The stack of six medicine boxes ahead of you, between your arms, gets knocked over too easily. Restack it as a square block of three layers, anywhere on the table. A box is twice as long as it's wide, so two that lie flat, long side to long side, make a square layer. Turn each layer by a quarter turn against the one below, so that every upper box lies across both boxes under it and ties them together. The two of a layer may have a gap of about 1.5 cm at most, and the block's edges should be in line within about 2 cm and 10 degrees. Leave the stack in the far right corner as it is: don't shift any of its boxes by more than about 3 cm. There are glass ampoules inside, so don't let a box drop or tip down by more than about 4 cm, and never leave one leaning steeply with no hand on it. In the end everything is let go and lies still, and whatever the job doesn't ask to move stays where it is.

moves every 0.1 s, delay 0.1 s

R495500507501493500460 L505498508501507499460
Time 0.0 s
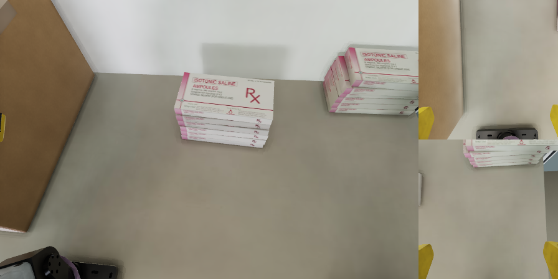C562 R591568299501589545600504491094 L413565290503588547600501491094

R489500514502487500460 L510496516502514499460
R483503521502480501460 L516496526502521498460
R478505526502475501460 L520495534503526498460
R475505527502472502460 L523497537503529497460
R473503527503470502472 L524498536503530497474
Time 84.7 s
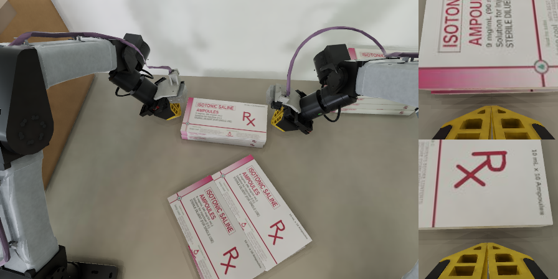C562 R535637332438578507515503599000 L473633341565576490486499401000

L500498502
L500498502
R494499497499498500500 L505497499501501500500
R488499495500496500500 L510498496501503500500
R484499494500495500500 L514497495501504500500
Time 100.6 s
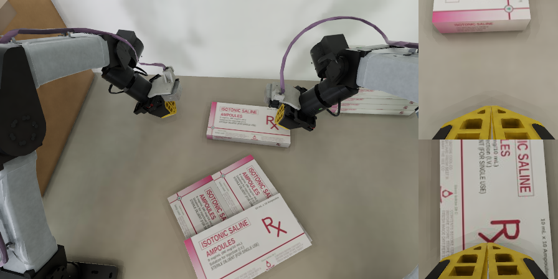C562 R538634330450587506516502599000 L470631341564576491486500401000

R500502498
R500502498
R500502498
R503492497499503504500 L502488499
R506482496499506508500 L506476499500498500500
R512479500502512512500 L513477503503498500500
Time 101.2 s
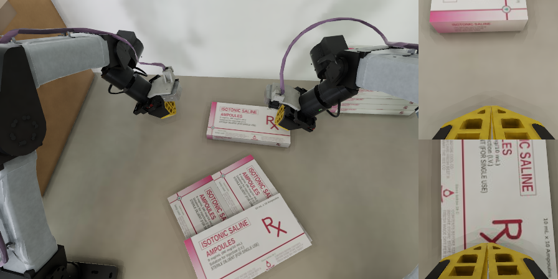C562 R538635329450586505517504598000 L470630341564576490486499401000

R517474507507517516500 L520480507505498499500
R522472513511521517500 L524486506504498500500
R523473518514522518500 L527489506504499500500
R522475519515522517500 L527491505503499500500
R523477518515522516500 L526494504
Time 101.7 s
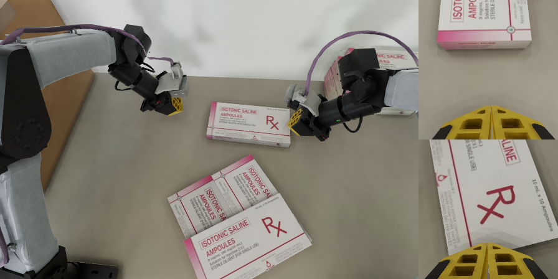C562 R546634328442579519539506592000 L476628341565576490486499401000

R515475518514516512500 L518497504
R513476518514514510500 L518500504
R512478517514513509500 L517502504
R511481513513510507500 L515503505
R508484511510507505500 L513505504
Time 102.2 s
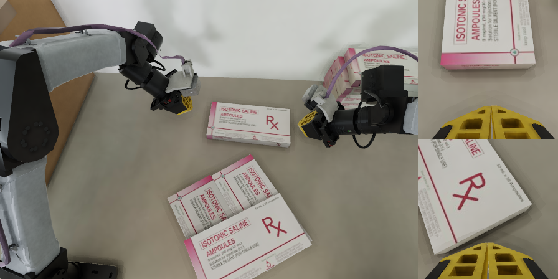C562 R552635329441571537557505582000 L482627341565575491487499401000

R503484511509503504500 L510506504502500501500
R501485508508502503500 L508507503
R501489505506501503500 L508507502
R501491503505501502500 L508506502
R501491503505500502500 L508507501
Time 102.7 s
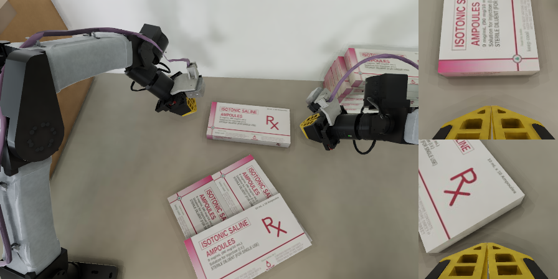C562 R554636330441569542561505579000 L485628341565575490486499401000

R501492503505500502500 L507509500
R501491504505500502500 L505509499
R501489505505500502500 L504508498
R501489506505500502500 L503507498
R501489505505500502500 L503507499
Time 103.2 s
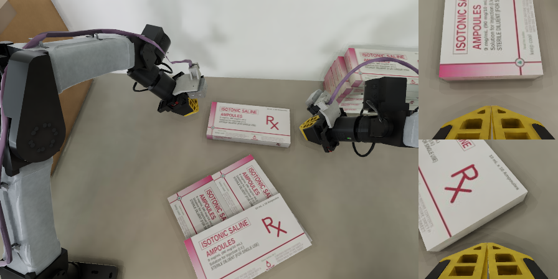C562 R553637329441569542562505578000 L486629341566575491486500401000

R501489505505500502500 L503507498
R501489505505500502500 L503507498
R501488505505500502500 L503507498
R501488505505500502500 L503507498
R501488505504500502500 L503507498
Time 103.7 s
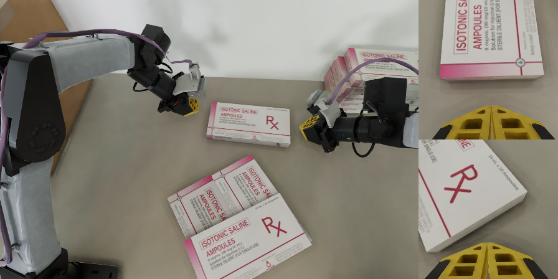C562 R553637329441569542562505578000 L486629341566575491486500401000

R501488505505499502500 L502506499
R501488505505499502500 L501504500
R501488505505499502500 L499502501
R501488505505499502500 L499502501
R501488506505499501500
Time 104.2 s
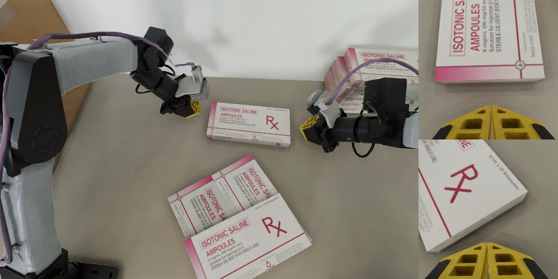C562 R553637329441569542562505578000 L487630341565576491486500401000

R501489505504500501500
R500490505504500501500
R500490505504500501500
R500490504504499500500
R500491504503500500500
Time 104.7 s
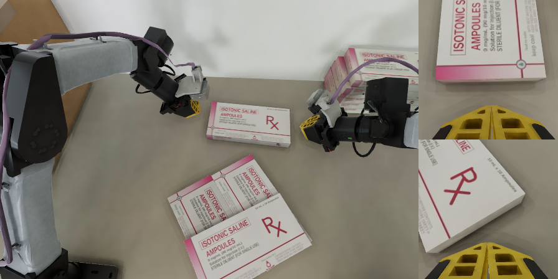C562 R554636330440568543562505578000 L487630341565576491487500401000

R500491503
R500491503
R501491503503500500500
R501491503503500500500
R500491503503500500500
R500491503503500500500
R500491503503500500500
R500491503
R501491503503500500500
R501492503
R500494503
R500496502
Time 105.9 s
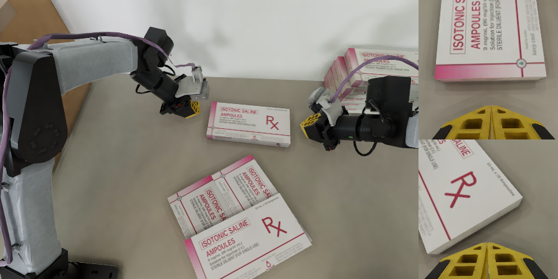C562 R554635330440567544562504578000 L487631341564576492487500401000

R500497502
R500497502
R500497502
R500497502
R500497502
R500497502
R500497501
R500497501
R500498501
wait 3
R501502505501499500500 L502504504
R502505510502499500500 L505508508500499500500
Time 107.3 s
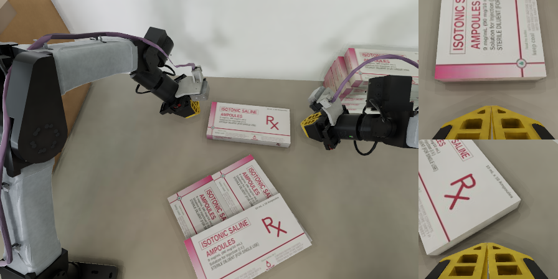C562 R554634330440567545562503578000 L487631341564576491487500401000

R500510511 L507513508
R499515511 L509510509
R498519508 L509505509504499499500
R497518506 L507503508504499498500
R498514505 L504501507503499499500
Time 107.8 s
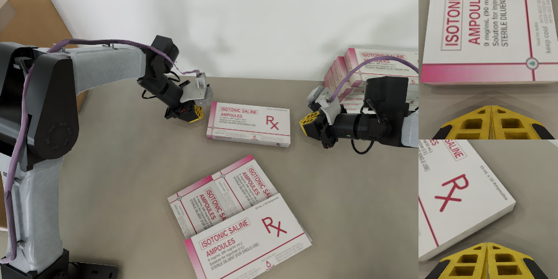C562 R554636333440565546562501579000 L489637341564576490487498401000

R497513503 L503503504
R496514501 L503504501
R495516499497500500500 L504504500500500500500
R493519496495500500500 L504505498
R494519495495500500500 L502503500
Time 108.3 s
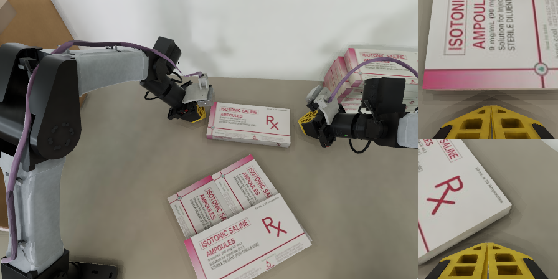C562 R553637334440564548562500579000 L490638342564576491487499401000

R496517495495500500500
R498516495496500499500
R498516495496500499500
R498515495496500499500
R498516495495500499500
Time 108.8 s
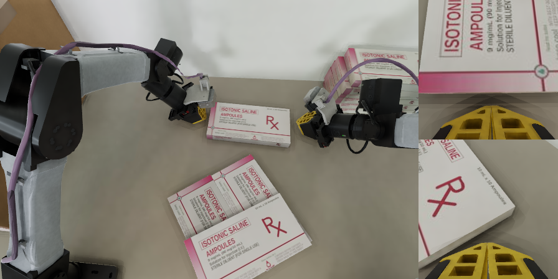C562 R552638335440564548562500579000 L491639342564576491487499401000

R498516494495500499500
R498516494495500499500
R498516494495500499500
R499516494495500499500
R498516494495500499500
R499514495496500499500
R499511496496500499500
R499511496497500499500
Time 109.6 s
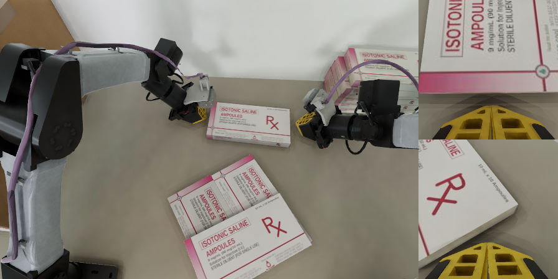C562 R552639334439564547562501579000 L491639342564576491487499401000

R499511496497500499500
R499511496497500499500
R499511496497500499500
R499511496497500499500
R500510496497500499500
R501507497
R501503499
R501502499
